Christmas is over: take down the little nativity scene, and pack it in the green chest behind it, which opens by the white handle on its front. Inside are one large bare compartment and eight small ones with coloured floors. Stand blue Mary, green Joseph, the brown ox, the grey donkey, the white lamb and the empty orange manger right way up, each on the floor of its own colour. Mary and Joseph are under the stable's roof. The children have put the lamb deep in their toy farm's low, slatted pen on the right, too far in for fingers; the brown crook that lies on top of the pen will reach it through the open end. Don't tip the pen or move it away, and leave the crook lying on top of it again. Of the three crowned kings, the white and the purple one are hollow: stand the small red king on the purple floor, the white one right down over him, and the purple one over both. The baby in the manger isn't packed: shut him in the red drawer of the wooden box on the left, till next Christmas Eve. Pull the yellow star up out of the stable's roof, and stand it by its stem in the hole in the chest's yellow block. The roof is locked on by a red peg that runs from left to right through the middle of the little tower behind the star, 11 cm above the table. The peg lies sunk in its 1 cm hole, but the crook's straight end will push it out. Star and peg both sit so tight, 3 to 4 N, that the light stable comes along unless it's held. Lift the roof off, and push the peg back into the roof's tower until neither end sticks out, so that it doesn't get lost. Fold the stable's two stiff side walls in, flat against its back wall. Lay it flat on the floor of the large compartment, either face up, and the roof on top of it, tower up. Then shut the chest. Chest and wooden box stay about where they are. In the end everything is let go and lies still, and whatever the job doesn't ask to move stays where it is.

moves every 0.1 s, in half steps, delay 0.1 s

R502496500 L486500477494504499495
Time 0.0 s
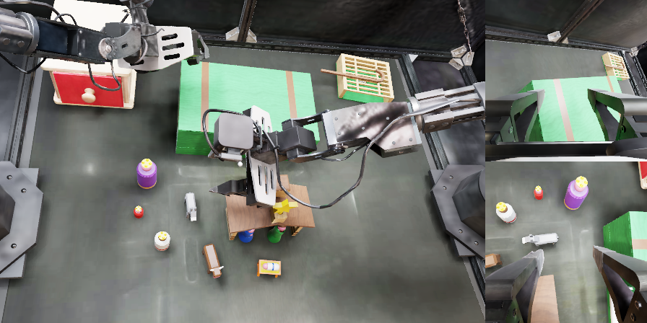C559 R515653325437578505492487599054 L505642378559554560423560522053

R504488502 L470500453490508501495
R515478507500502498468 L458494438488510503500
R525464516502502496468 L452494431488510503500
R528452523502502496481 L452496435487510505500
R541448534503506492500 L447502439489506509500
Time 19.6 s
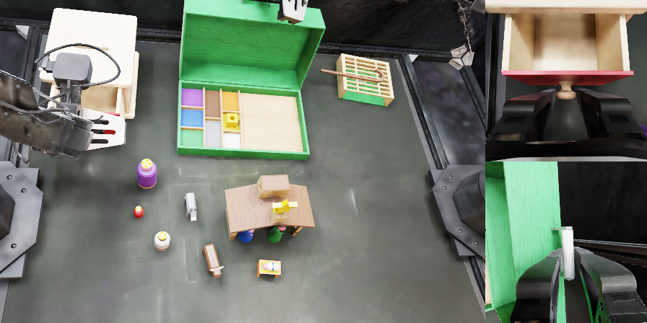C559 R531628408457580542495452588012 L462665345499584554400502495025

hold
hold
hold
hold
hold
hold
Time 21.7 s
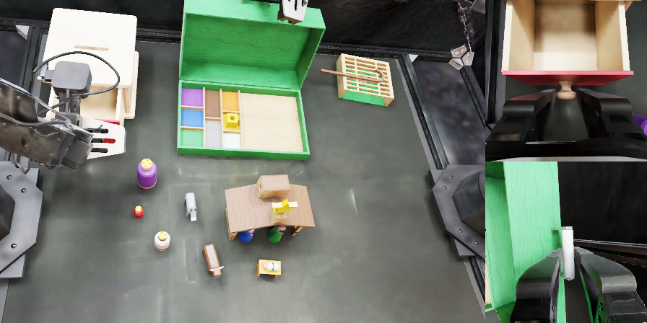C559 R531628408457580542495452588012 L463665342499584555400502494025

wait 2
R500500500500500500514 L500500498498502500522
R500500500500500502513 L500502498498502500522
R500500500500500500511 L500500500500500500516
hold
L500496502
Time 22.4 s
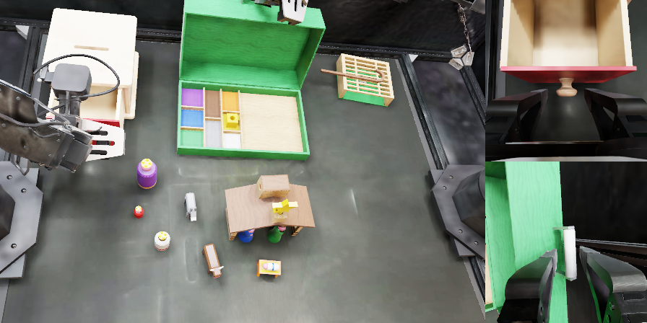C559 R531628408457580541495453588024 L462666341499584554400502495045

L500496502
R500496500 L502498502
R509486495 L509478493500500496500
R515472485 L513458485501500494500
R522458482 L516448477501500494500
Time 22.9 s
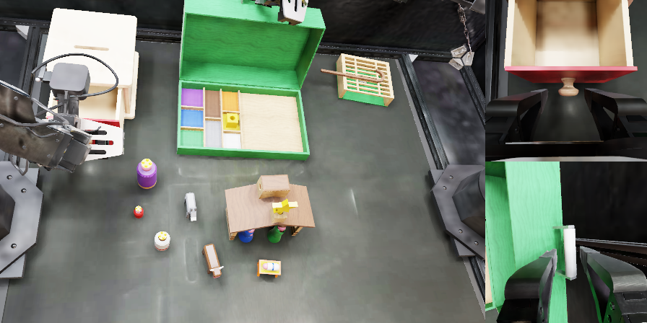C559 R532629408458581541495453588024 L462665340499584554400502495045

R524448476 L512448475
R516460479 L508468483
R506474482 L507482493
R501472464 L511488495497506490500
R503458444 L515486489496512484500
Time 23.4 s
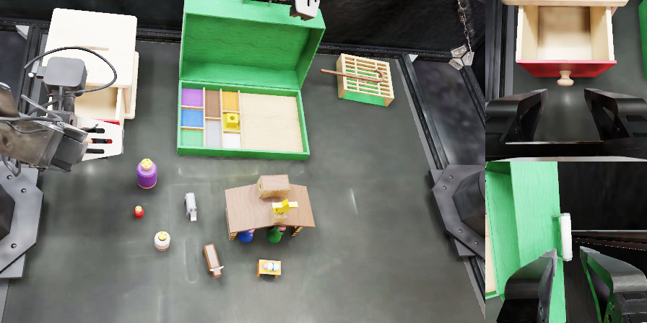C559 R535623406458581541495453588024 L463658337501584554400504495045

R503454424500498504500 L524478484494516473500
R504458412497496506500 L526476480493520467500
R504474436 L517484486494516477500
R508488436494496503500 L517488486496514482500
R512502431489496505500 L521490486496516484500
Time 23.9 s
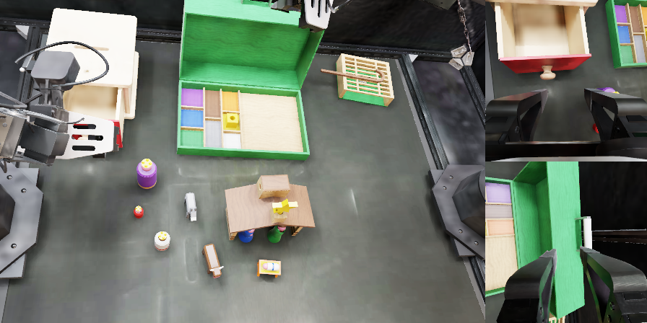C559 R535618392456581540496454589024 L468653334523584550403523506045

R514504415487494507500 L526488482496520482500
R508502436491494505500 L517492488497514488500
R508502434491494505500 L521498486497516490500
R511506429487496505500 L528500480497522490500
R512508413486494505500 L534500477497526490500
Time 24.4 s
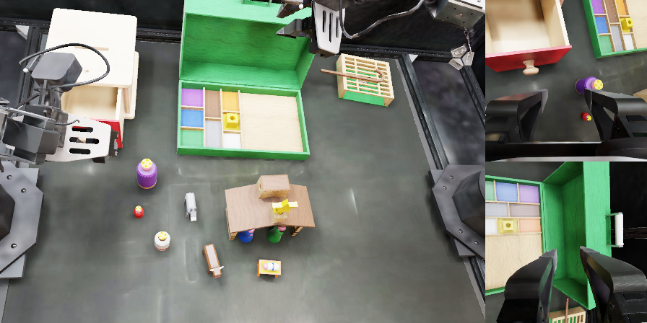C559 R538620379453582532494461592024 L472651330538582544407533518045

R506506434489494505500 L524502484499516494500
R508508434490494503500 L526504484499516494500
R513508429488496503500 L530508479498522496500
R514510413486494505500 L536510475498528496500
R508508432490494503500 L524508482498518498500
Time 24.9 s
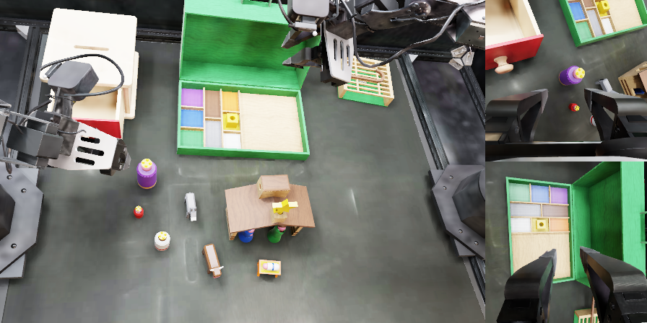C559 R540622364451584523493470595024 L478651326549580536414538533045

R508508434490496503500 L526506482498518496500
R511514429488496501500 L532504479499522494500
R512514415486494501500 L538504475499526492500
R508510434490494501500 L528502482499516494500
R510508437490496501500 L528500482501516492500
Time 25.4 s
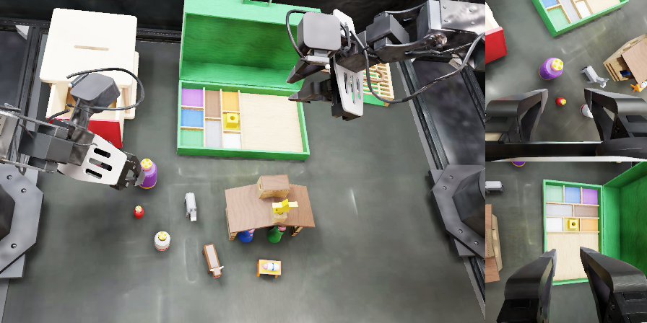C559 R542625349449585514490478597024 L484652321557578527422541547045

R513512429488498501500 L536498479503522490500
R514514413486496501500 L545494474503528488500
R510510435490494501500 L532498481501518492500
R510510439490494499500 L536494483501516490500
R512514431488496499500 L542490482503520488500
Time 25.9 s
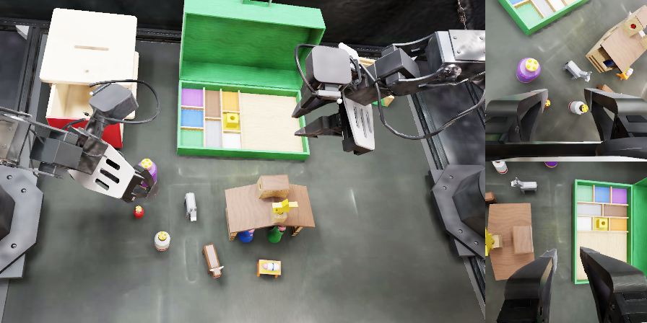C559 R544627335448585506489486598024 L491652317565574518433544559045

R514518417488496499500 L550486479503524484500
R512512433492494499500 L539484488501516486500
R512512437490496497500 L543480490503514484500
R512514431488498497500 L549478487506516482500
R514518417486496497500 L554478483508520481500
